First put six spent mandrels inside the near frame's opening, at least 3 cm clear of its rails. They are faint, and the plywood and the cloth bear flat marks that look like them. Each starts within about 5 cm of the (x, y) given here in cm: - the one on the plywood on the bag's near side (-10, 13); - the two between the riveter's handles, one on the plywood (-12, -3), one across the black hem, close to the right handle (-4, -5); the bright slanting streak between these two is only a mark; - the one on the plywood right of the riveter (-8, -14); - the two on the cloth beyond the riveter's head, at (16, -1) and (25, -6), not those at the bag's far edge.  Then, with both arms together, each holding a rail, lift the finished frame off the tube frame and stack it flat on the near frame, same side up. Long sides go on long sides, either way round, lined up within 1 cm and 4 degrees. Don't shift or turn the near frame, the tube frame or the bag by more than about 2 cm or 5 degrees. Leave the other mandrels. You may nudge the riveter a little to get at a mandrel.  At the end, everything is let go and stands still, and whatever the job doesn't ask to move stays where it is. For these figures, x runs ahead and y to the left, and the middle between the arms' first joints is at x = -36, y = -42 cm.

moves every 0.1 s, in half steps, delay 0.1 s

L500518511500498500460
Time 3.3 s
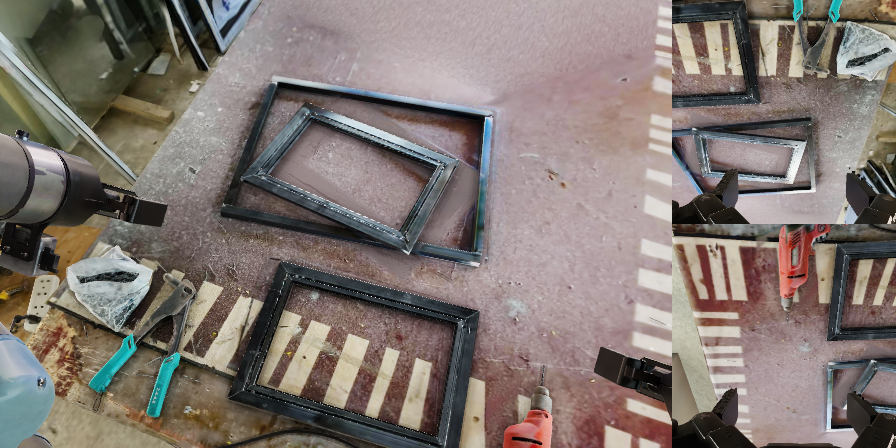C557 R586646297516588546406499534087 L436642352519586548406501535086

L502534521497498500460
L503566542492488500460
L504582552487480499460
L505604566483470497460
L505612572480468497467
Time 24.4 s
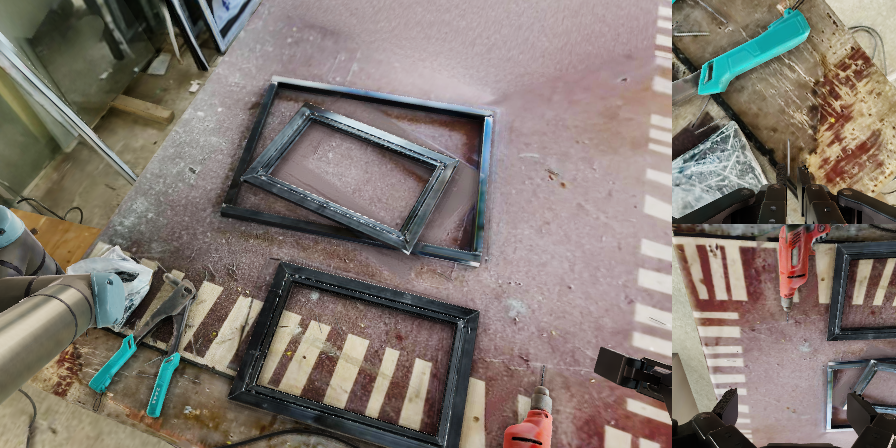C557 R586646297516588546406499534087 L378742356499600500412499453011

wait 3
L501510499
L503520497
L503530497
L503528500
L503524500
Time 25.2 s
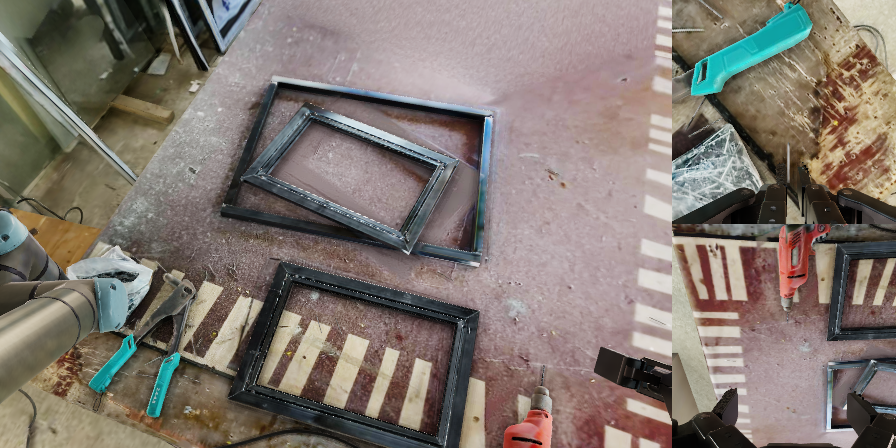C557 R586646297516588546406499534087 L378747355499600500412500453011

L501520499
L501514499
L500508500
L500504500
hold
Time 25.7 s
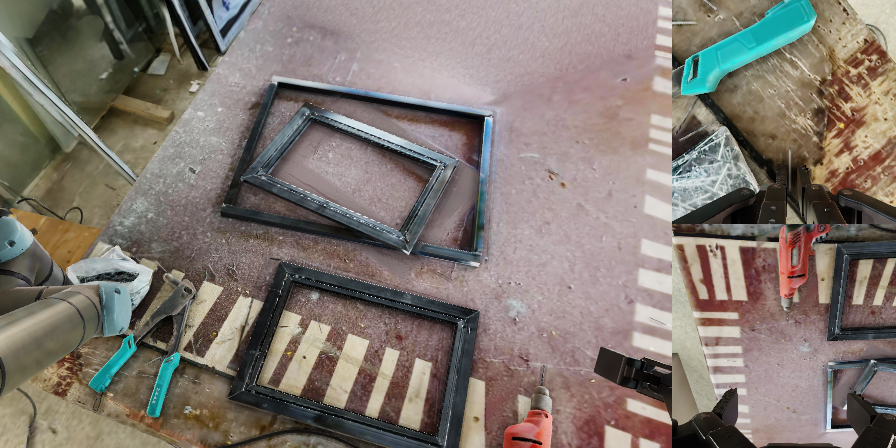C557 R586646297516588546406499534087 L378750355499600500412499453011

hold
hold
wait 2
L501502499499498499488
L501502499499498499488
L501502499500500500489
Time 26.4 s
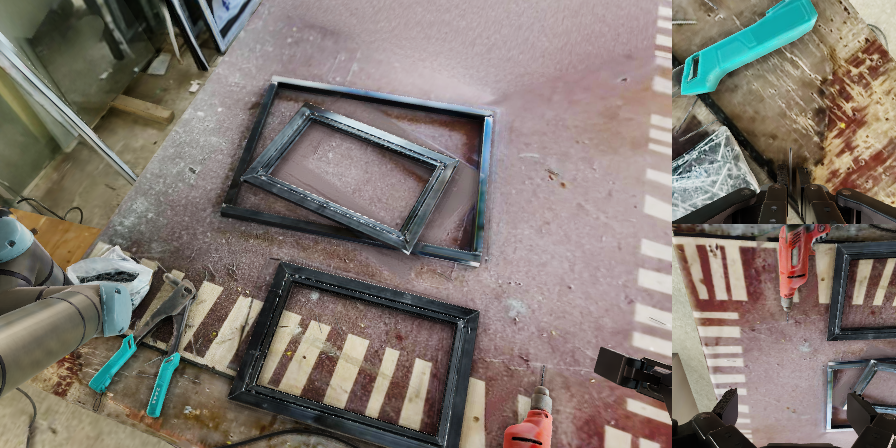C557 R586646297516588546406499534087 L378750355500600500412500453000

L500496500
hold
L500500500
L500500500500500500499
hold
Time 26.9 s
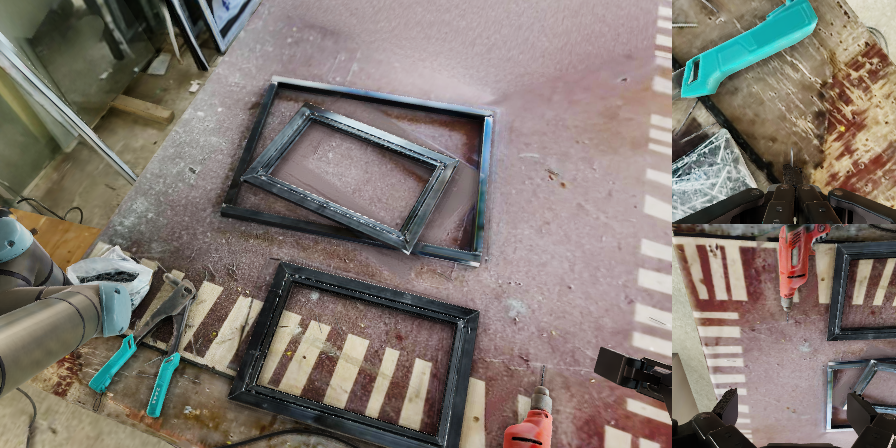C557 R586646297516588546406499534087 L378750355500600500412500453000

L501498499
hold
hold
hold
hold
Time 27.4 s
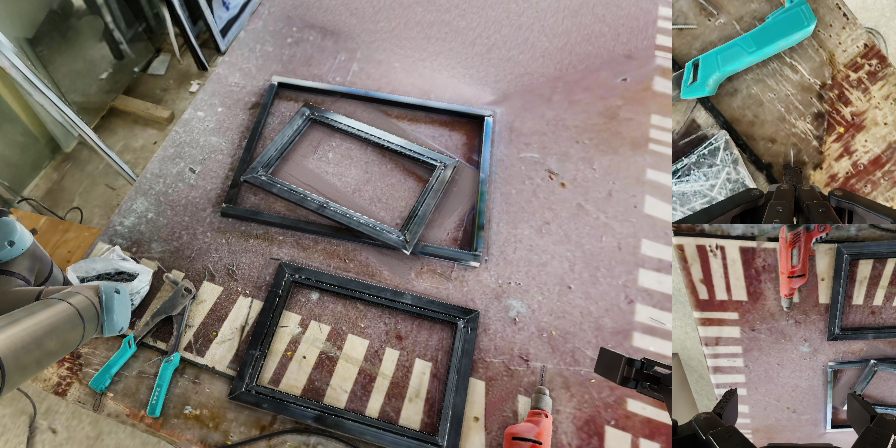C557 R586646297516588546406499534087 L378749355500600499412500452000

L500486500
L500476500
L500460500
L500454503
L500466503
L500484503
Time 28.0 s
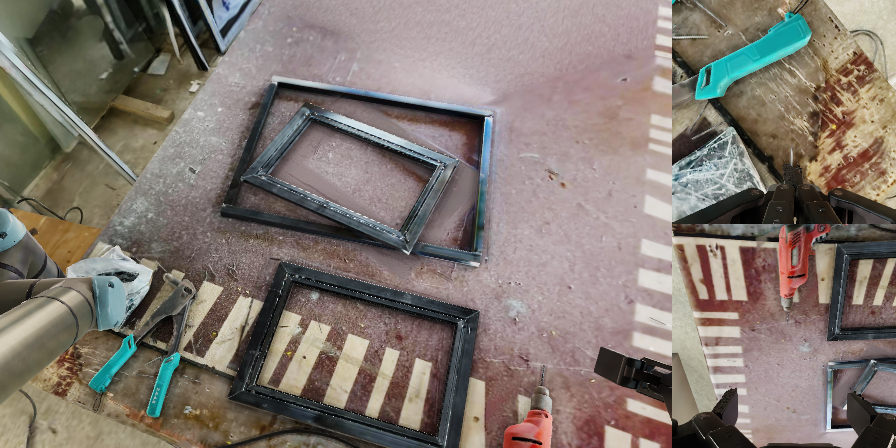C557 R586646297516588546406499534087 L378742355500600499412500452000

hold
hold
L506478500
L513458499
L525422500500496500499
L533402498500492500499
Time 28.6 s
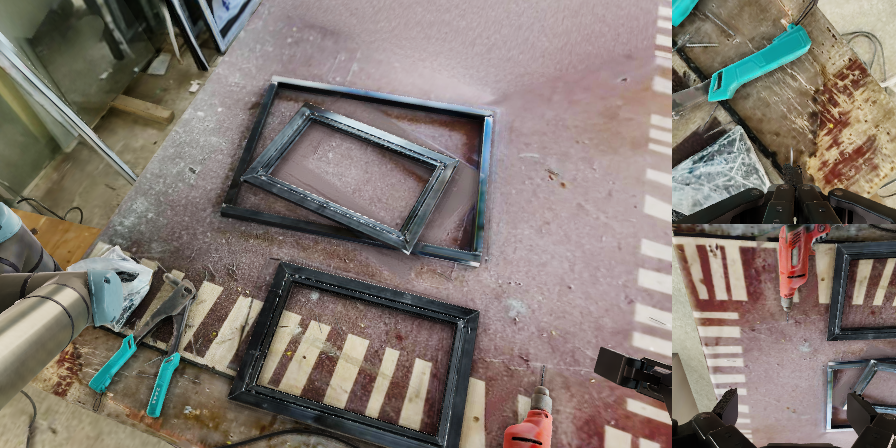C557 R586646297516588546406499534087 L381733354500600499413499451000

L558386498501488501499
L578388495503488500499
L610412494503488500499
L624438491500488500499
L643472489500486500499
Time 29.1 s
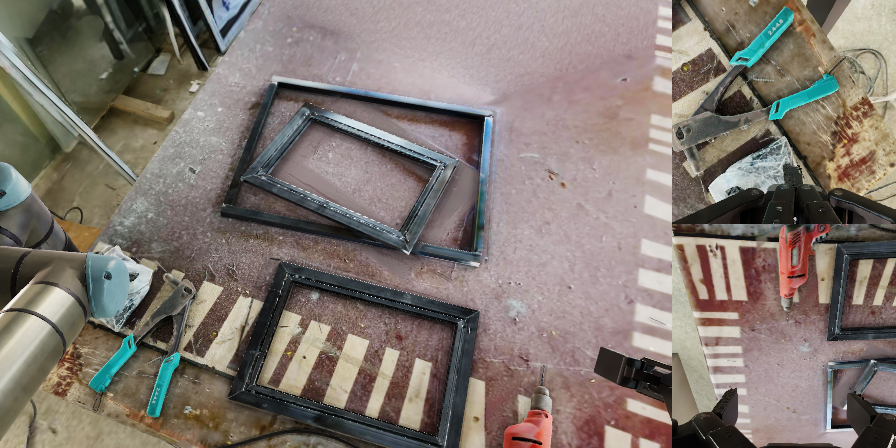C557 R586646297516588546406499534087 L400714353500600499418500443000

L644488488500486500499
L646500487500486500499
L646500487500488500499
L644500488500488500499
L644500488500488500499
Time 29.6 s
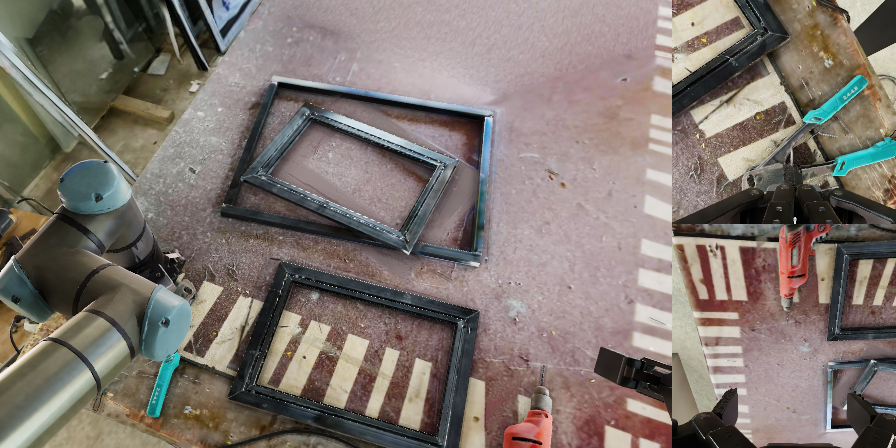C557 R586646297516588546406499534087 L436712350500600499425500434000

L646500489500488500499
L647500488501488501499
L646504489501488501499
L646510489500486500499
L634538489500486500499
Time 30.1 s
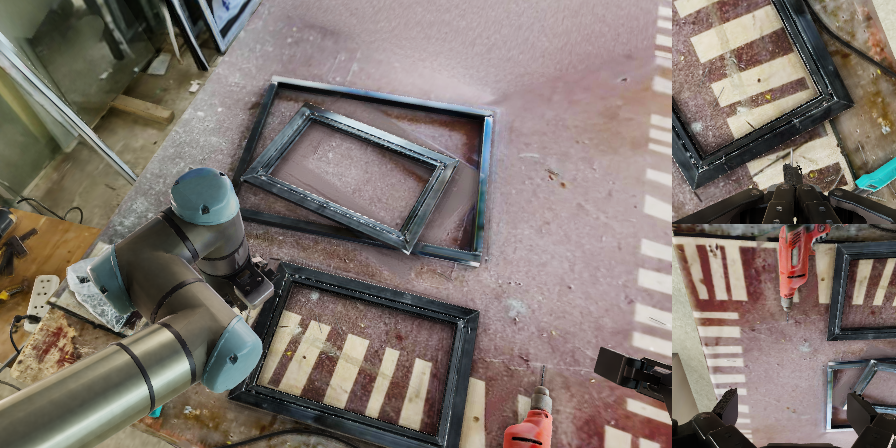C557 R586646297516588546406499534087 L466713348500600500431500427000

L626564490500486500499
L592602492500488500499
L566624495500488500499
L538630496500490500499
L528620494501490501499
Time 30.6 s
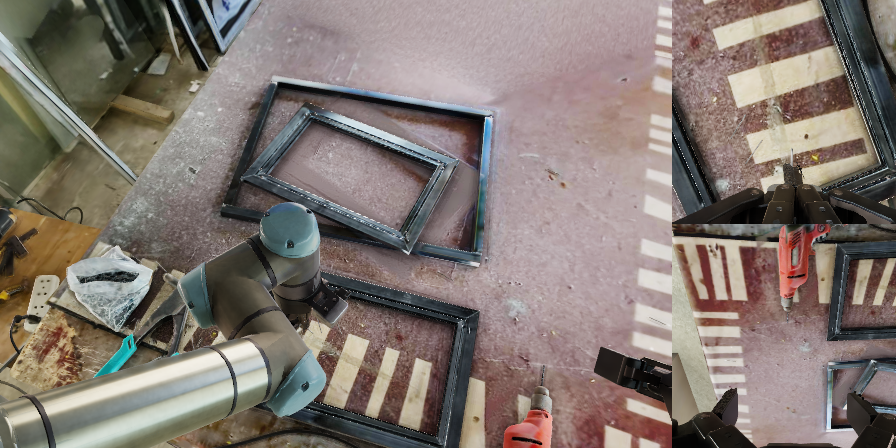C557 R586646297516588546406499534087 L487735347500600500439500420000

L514590497500494500499
L511566497
L504534499499500501514
L500518497500500503511
L499504499500500500510
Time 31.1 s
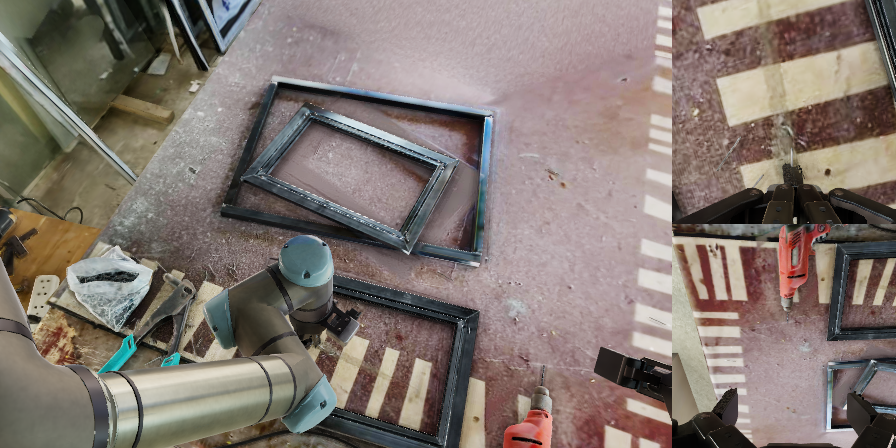C557 R586646297516588546406499534087 L489748346500600500442500419013

hold
hold
hold
hold
L494482500
L490462499
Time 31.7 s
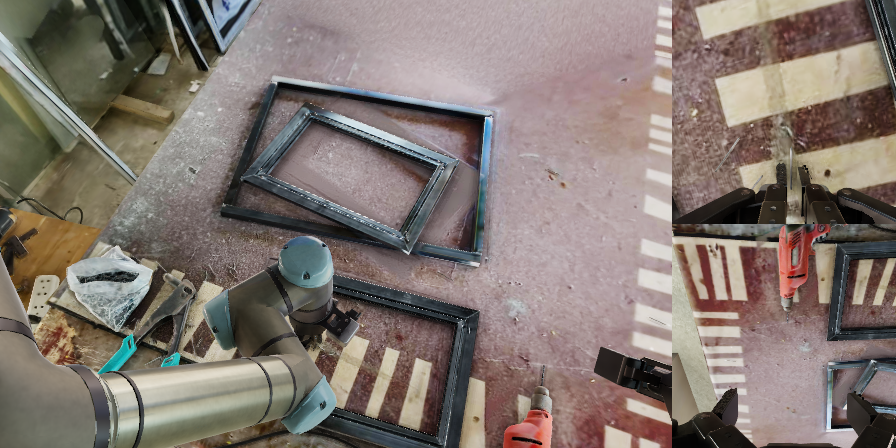C557 R586646297516588546406499534087 L489748346500600500442500419011

L480424497500494500500
L475404494500488500500
L446392492500482500500
L424396486500482500500
L392424481501480499500
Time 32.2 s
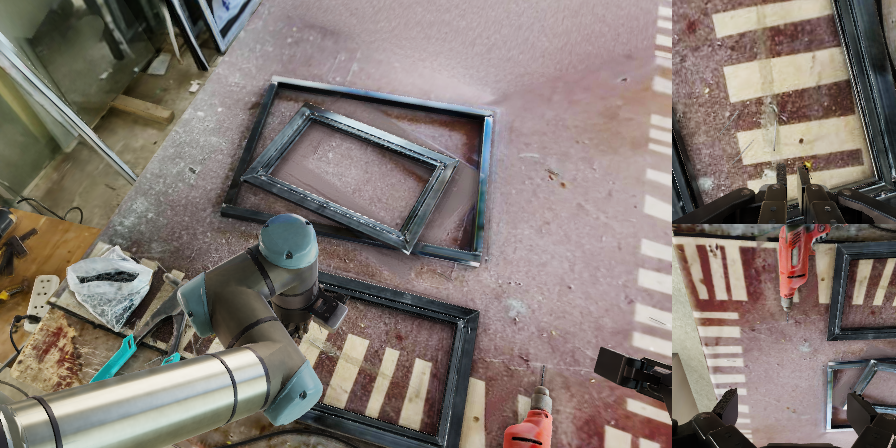C557 R586646297516588546406499534087 L480728344500600499449499414011

L377452477501482499500
L364482475500480500500
L363492474500482500500
L361500472500480500500
L363498474500482500500
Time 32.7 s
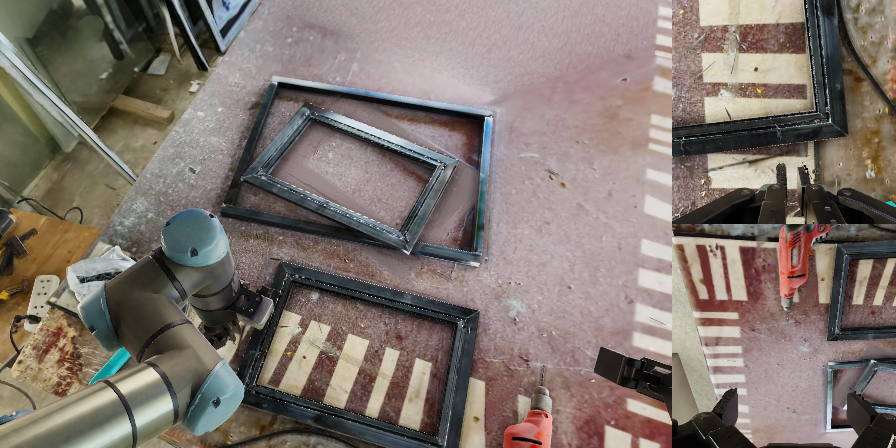C557 R586646297516588546406499534087 L449722338500600500463500407011

L364504475500482500500
L363510474500482500500
L374538474500482500500
L385562476500480500500
L425582485500484500500
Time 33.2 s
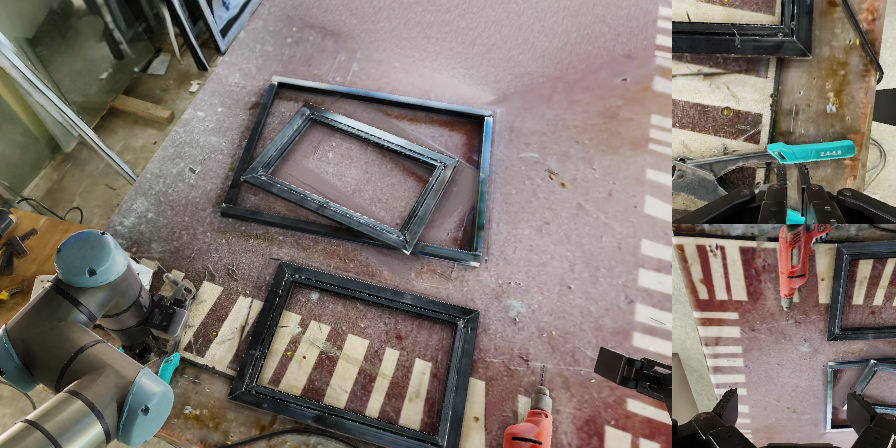C557 R586646297516588546406499534087 L417730332500600500479500402011

L450586490500488500500
L479568496
L484550496
L496522499
L499510499
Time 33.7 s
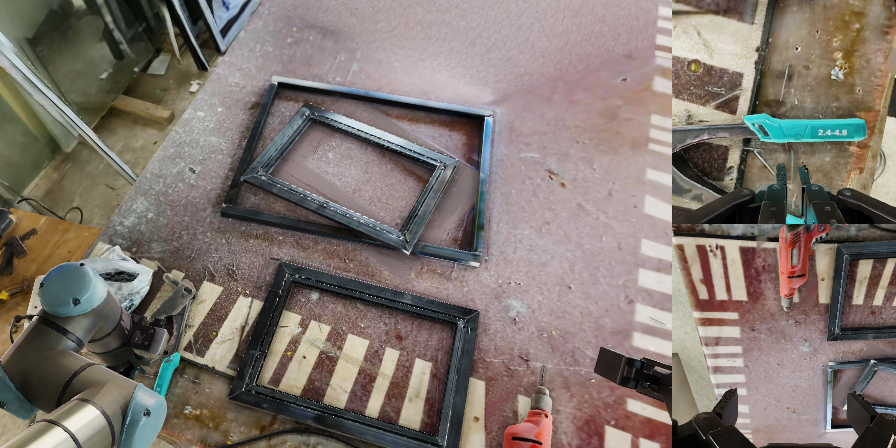C557 R586646297516588546406499534087 L413742331500600500482500402011

hold
hold
L500512500
L501524501
L500532500
L500530500
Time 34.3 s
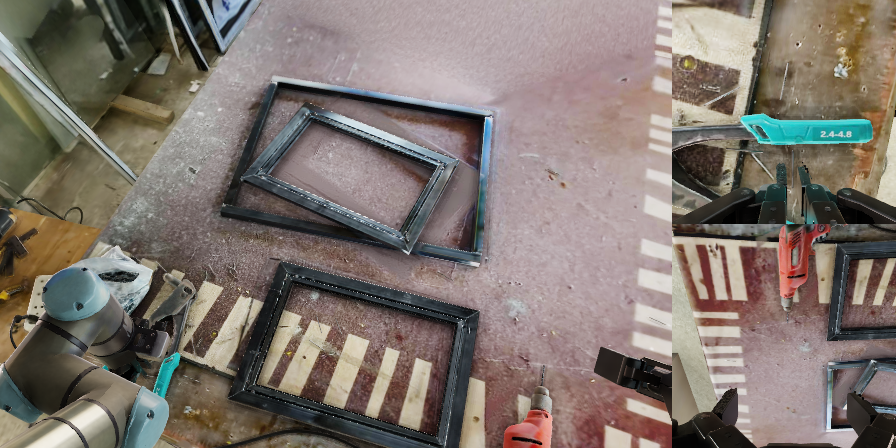C557 R586646297516588546406499534087 L413746332500600500482500402011

L499524499
L499520499
L499512499
L499510499
L499506499
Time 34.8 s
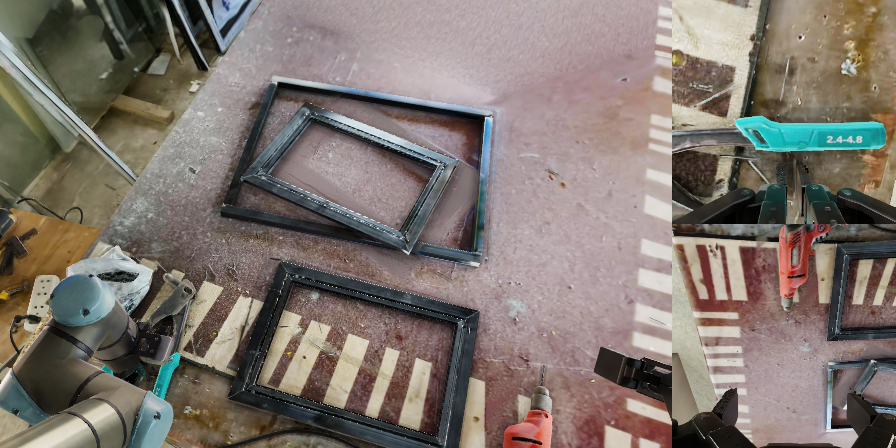C557 R586646297516588546406499534087 L413749332500600500482500402011

L499504499
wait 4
L500502500
hold
hold
hold
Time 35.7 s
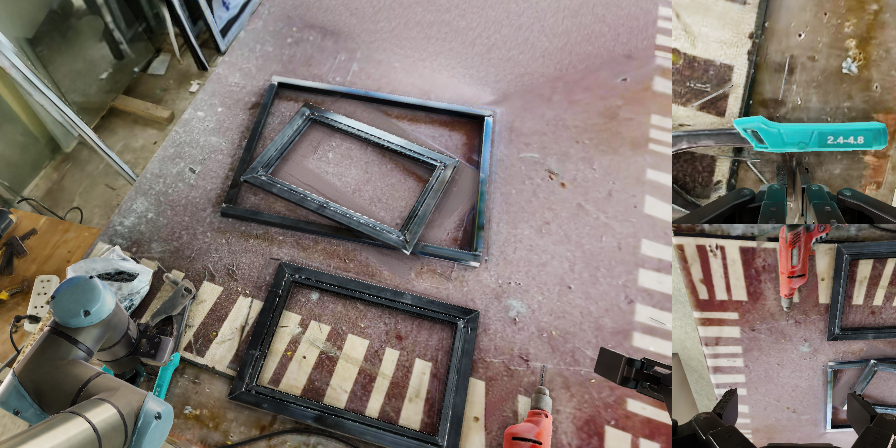C557 R586646297516588546406499534087 L413750331500600500482500402011

hold
hold
L500500500500500500488
L500500500500500500488
L500500500500500500489
hold
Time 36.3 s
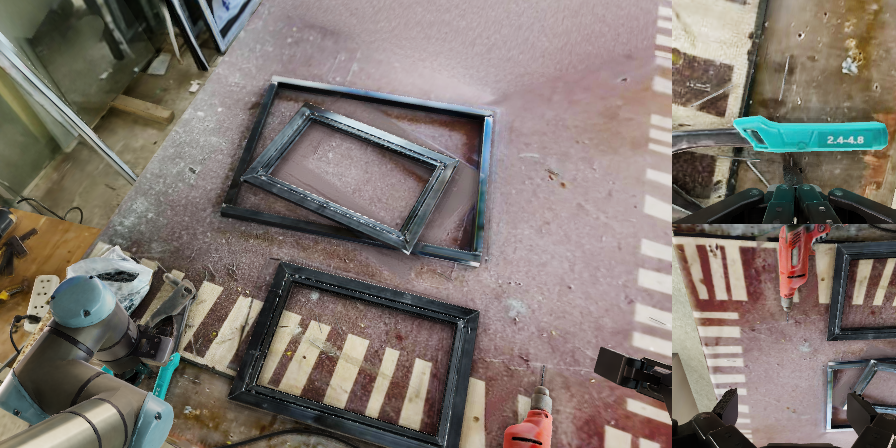C557 R586646297516588546406499534087 L413750331500600500482500402000

hold
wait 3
L500488500
L500474500
L501456501
L501450501
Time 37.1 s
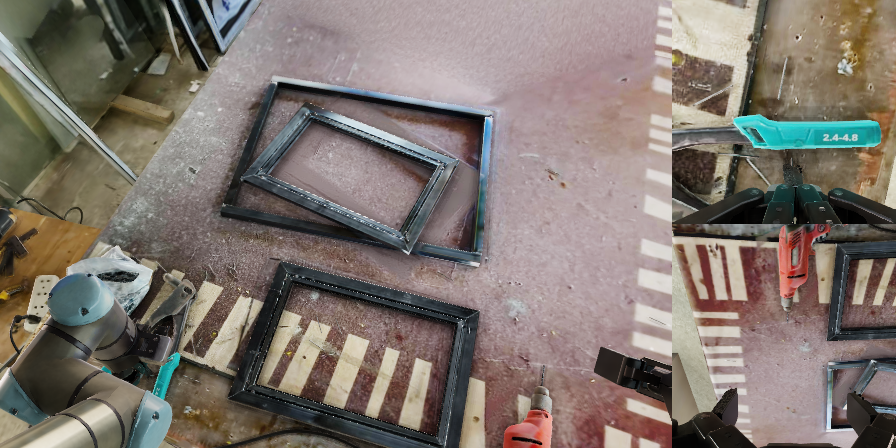C557 R586646297516588546406499534087 L412746331500600499482499402000

L501464501
L501484501
hold
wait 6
L517490503
L534478503
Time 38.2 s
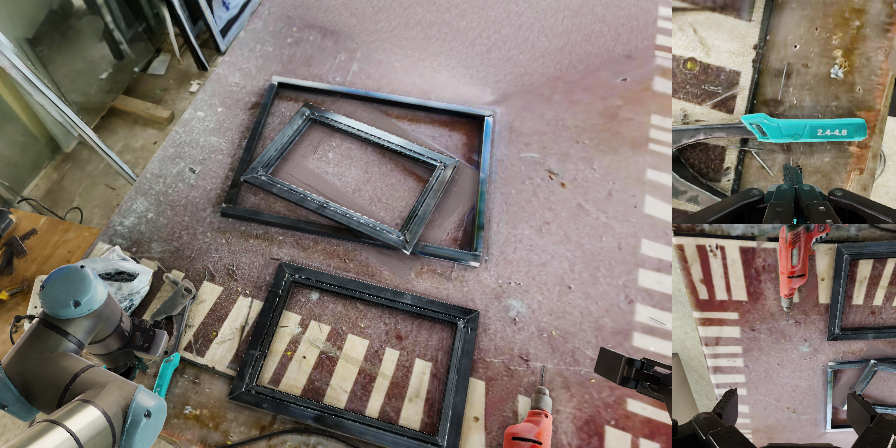C557 R586646297516588546406499534087 L414741331500600500482500402000

L568474505
L591480505500504500499
L617488509
L627494508500506500499
L636498508500506500499
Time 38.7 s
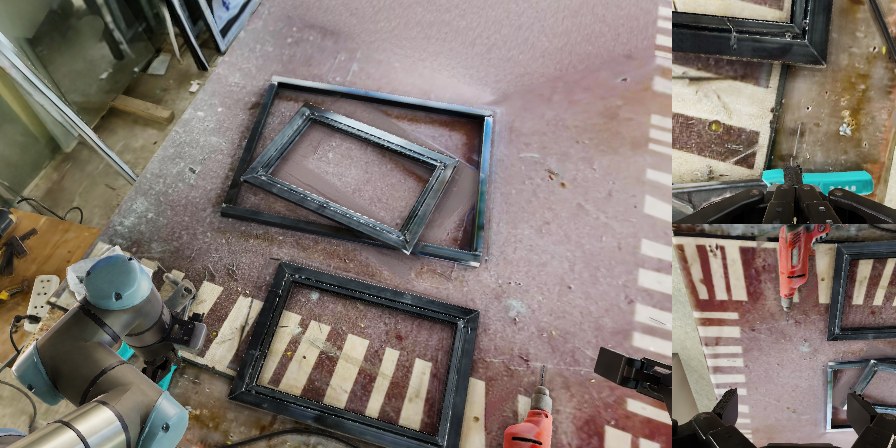C557 R586646297516588546406499534087 L438737333500600500480500402000

L636500508500506500499
L636502511500506500499
L636502511
L634508509501506501499
L634514509
